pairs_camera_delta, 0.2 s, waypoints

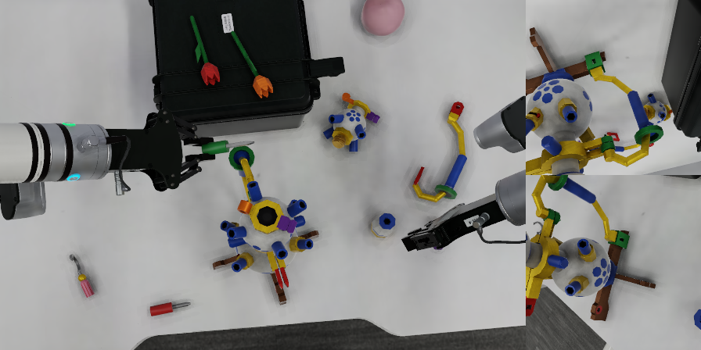R 199 83 854, -63 38 68, 60 -31 74, 14. L -72 -30 776, 73 -4 68, -12 -99 7, 14. Camera 977, 0 -27 -96

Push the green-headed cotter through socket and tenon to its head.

R: position x=+1 y=+2 z=+1 rotation rx=-0.2 ry=+0.2 rz=-0.1 grip=+1 | L: position x=-24 y=+28 z=+39 rotation rx=-4.2 ry=-5.4 rz=-1.6 grip=-14
